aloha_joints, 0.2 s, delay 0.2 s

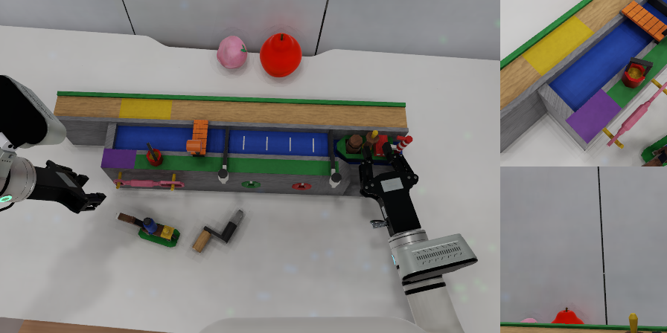R joints 11 113 -159 -45 -112 67 163, 412 -149 126, 96 27 1, 27 -96 0, 29. L joints -39 -40 161 103 77 23 -163, 314 303 144, 25 -24 -94, -65 -76 2, 37. Camera 112 40 771, 38 2 -93, 6 -100 0
[-0.682, -0.693, 2.804, 1.793, 1.351, 0.409, -2.837, 0.60, 0.189, 1.978, -2.771, -0.788, -1.963, 1.168, 2.837, 0.46]

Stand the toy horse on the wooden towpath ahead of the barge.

[-0.199, -0.898, 2.520, 1.753, 1.170, 0.391, -1.990, 0.48, -0.040, 1.633, -2.619, -1.572, -1.633, 0.666, 2.281, 0.46]
